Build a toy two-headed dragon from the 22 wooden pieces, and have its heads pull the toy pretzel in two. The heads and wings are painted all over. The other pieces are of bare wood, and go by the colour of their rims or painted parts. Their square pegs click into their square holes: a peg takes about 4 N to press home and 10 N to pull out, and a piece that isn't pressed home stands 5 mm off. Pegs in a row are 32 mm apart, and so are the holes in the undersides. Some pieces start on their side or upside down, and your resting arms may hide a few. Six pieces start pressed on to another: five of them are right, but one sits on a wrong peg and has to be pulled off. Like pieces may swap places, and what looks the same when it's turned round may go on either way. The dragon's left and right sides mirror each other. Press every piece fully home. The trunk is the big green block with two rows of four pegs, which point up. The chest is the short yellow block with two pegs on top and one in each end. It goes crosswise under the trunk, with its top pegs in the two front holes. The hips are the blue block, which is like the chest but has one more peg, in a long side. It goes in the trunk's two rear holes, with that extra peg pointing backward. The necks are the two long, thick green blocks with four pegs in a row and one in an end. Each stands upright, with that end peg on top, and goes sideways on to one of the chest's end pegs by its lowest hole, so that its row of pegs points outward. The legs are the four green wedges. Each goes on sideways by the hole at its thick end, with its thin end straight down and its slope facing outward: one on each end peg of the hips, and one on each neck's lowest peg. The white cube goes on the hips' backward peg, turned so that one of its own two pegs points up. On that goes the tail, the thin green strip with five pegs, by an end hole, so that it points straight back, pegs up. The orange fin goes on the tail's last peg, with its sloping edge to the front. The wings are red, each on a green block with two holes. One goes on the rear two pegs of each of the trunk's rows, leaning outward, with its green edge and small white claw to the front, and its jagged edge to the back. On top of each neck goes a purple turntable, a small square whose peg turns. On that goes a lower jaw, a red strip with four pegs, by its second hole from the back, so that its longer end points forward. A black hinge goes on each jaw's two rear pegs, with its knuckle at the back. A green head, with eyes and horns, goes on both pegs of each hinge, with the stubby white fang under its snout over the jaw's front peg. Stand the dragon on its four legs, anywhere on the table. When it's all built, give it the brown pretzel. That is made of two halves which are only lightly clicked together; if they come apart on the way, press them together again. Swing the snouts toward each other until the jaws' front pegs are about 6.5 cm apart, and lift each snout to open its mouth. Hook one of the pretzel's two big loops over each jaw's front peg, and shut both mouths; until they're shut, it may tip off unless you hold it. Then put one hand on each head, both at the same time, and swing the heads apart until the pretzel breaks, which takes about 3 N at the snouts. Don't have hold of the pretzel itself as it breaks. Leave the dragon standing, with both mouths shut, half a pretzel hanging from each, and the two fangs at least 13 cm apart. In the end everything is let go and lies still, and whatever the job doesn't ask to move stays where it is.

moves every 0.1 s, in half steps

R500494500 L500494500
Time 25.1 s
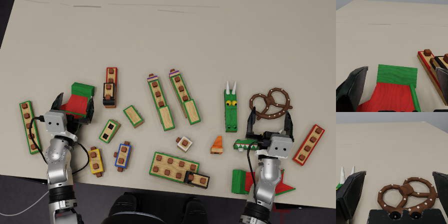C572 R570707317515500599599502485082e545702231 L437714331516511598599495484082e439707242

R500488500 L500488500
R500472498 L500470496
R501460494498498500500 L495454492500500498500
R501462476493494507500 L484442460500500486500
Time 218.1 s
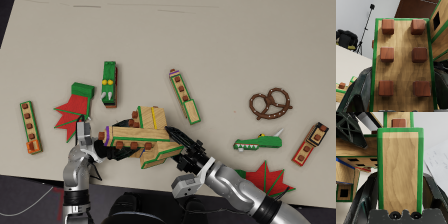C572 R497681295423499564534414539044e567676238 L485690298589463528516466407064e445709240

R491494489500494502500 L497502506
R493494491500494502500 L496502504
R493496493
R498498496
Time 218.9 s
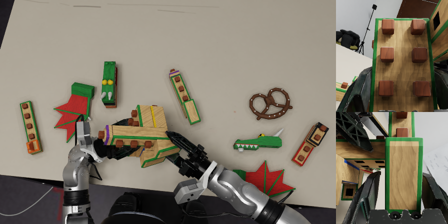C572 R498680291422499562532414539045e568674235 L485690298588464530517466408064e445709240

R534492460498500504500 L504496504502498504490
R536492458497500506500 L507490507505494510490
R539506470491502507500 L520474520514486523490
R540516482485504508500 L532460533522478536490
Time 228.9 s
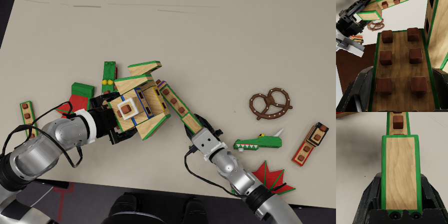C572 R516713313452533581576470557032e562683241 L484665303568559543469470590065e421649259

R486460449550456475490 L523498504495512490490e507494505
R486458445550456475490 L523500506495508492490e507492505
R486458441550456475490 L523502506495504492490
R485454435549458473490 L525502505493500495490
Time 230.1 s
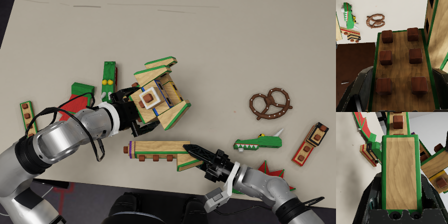C572 R509687287412507548506403525032e571666232 L494667306568561541464479591065e429647267

R506450499552466476490 L520504480485516490490
R506454503548466477490 L522504478485518490490
R509458505544468479490 L520502480487518489490
R507472511529480487490 L516500482491512493490
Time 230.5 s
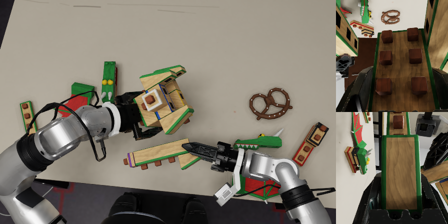C572 R508679287404510528488401492032e569666238 L497668303574560529471490595065e429649267

R507484513515490494490 L512500483495508494490
R505492512 L511496487498504496490
R505492510 L509496487498504496490
R507492507 L507494491
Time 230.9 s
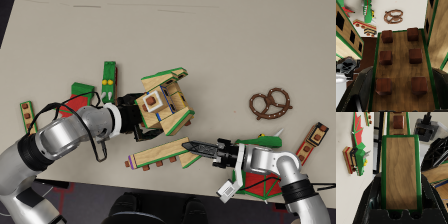C572 R508678287404511524485402488032e569666240 L497669302575560527472491596065e429649267

R505492508 L507494491
R505490508 L505494491
R505490508 L505494491
R503490506 L505494493
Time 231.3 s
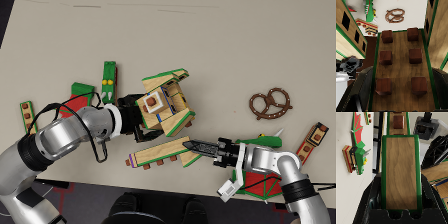C572 R509678288404511525486402487032e569666240 L498669301576560526473492596065e429649267

R502492502 L504496496
R500494502
R500496502
hold
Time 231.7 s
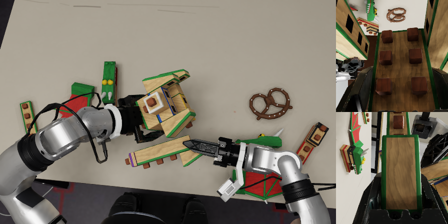C572 R509677288404510525487402487032e569666240 L498668301576559526473493596065e429649267

hold
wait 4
R504498502501498492490
R508494503500496486490
R510494503500494482490
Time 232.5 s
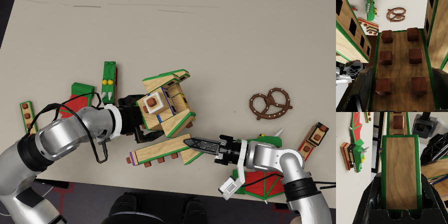C572 R510676289404514524482403485032e568664241 L498668301576559526473492596065e429649267

R512498503498494480490
R512498503498492480490
R515498504498492478490
R515498504498494480490
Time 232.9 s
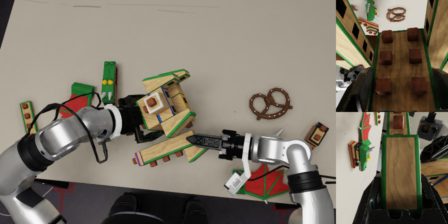C572 R512674290405525520472406483032e567661244 L498668301576559526473492596065e429649267

R512500503496494480490
R512500503496494480490
R512498503498492480490
R507502505497494486490
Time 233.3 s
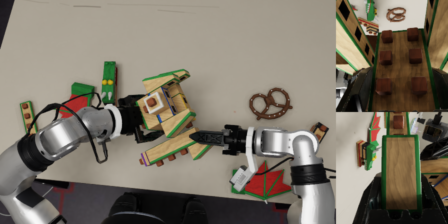C572 R513672291408535517462409482032e566657247 L498668301576559526473492596065e429649267

R501506510497498492490
R499508508
R499504506
R498504502
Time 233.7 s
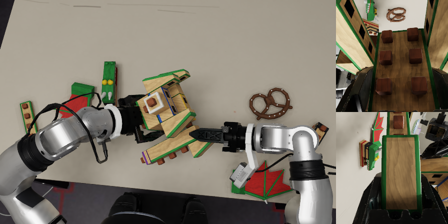C572 R513673292409537516460410482032e565657249 L498668301576559526473492596065e429649267

R498502502
hold
R498502502
R498502504
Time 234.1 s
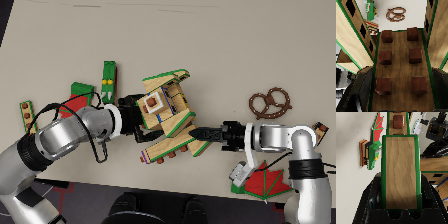C572 R513673292409538516460410483032e565657250 L498668301576559526473492596065e429649267

R496502504e496488504
R497502506e495486507
R501506508
R501508508
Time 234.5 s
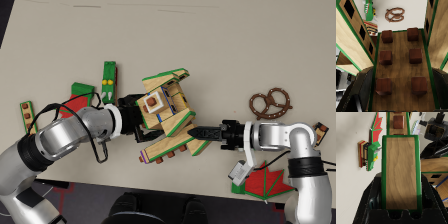C572 R512672293408537515461410483032e564655250 L498668301576559527473492596065e429649267

R501506506
R501504506
R501502506
R501502506
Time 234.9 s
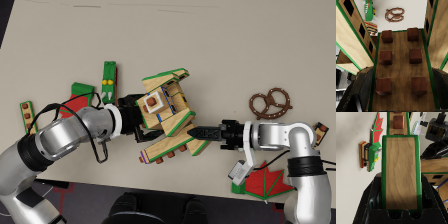C572 R512673293408537515460410483032e564655251 L498668301576559527472492596065e429649267

R501502506
R501502506
R500500504
hold
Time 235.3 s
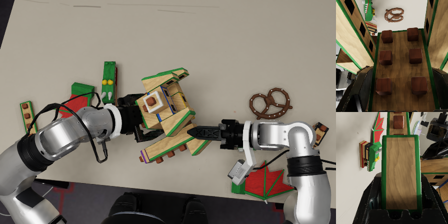C572 R512673293409538515460410483032e564655251 L497668302576559527472491596065e429649267

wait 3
R504498498
R507498493
R509496491500498502490
R509496489
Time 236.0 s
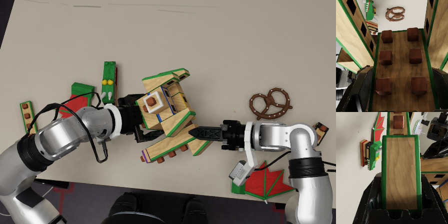C572 R513673293409538516460410482032e564655250 L498668301577559526473492596065e429649267

R507498493
R504500496 L498502502
R500500498 L496502504
L496502502
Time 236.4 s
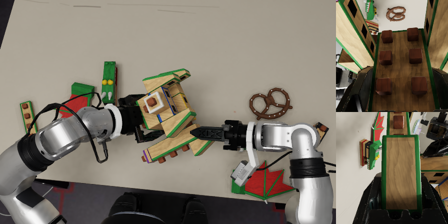C572 R514673293409537516460410482032e564655250 L498668301577559526473492596065e429649267

hold
R498500498
R498500500e498488502
R496498502e496486504
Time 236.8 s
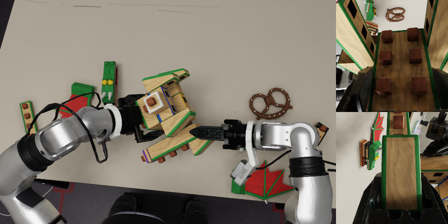C572 R513672293409537515460410482032e564655250 L498668301576559527473492596065e429649267

R498500504
R501504506
R500504504
R502504500
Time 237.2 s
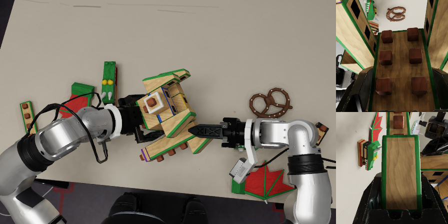C572 R513672294408537515461410482032e563654251 L498668301577559526473492596065e429649267

R502504500
R502504500
R502504500
R502504500
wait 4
R501500508502504500490 L507500489496506500490
R500496516504506502490 L516500476492512499490
R499494524506508501490 L520502466490518497490
R497490532508510503490 L527500455487522493490
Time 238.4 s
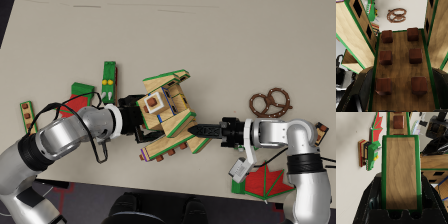C572 R512673294408537515461410482032e563654252 L498668301576560525474493596065e429649268

R499488530508510503490 L527500455487522493490
R501488528508510503490 L527498453487522493490
R503486524508508503490 L527496453487522493490
R503488524508508503490 L527496453487522493490
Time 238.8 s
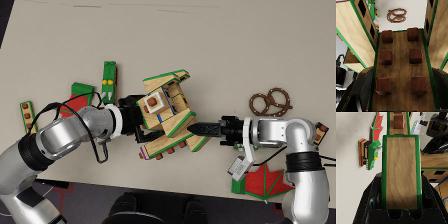C572 R512673295408537515461410482032e563654252 L498669301576560525473493596065e429649268

R502488518506508503490 L520496464491518495490
R501490514504506504490 L517496472494514497490
R501492512504506502490 L514496476496512496490
R501492510502504502490 L510496483496510496490
R501494508 L509496487498508498490
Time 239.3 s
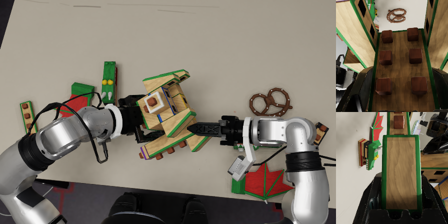C572 R512673295408537515461410482032e562654252 L498669301576560526473493596065e429649268

R501496506e500486498 L505496491500506498490
R500496504502502502490e500486496 L504496496502504500490
R502498502 L502496498502502500490
hold
